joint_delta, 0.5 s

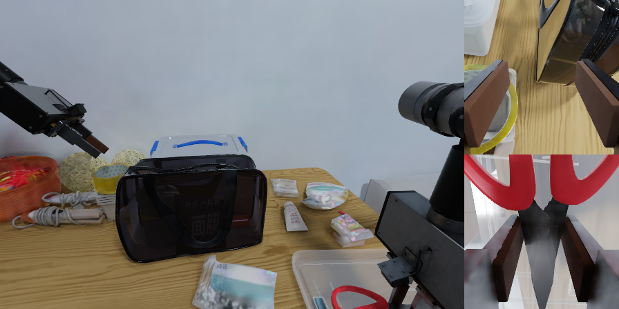R joints 35 68 0 -110 125 91 -6, 338 -256 47, 0 0 -100, 100 7 0, 23. L joints -35 49 -3 -82 -142 82 19, 556 297 211, 2 -71 -71, -96 -22 19, 40. Torso joints 237. Base. Camera 119 1 389, 92 1 -39, 2 -100 1

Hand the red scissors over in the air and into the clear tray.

R500500500500500500500477 L524457525484500495680499 B500500500
